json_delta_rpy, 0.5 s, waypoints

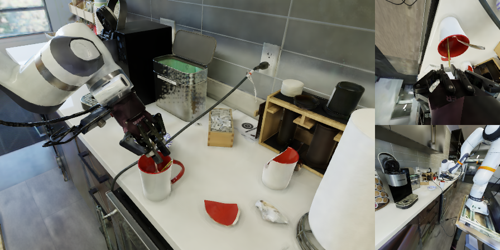R 485 -188 161, 25 -59 -77, 92 39 0, 28. Camera 246 -586 547, 53 65 -54, 78 -62 1

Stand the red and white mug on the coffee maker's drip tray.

{"arm": {"position": {"x": -19.0, "y": 35.8, "z": 31.4}, "rotation": {"roll": 4.1, "pitch": 0.2, "yaw": -5.1}}}
